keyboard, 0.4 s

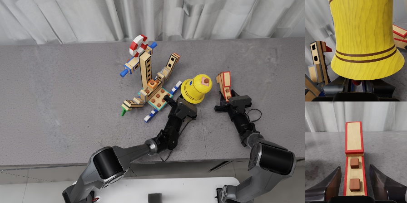R 315 857 438, -15 22 96, 99 3 14, 50. L 128 800 417, 40 7 91, 81 44 -39, 12. Camera 888, -2 91 42, 100 2 0

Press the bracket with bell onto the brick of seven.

R> f1 x4 L> x12
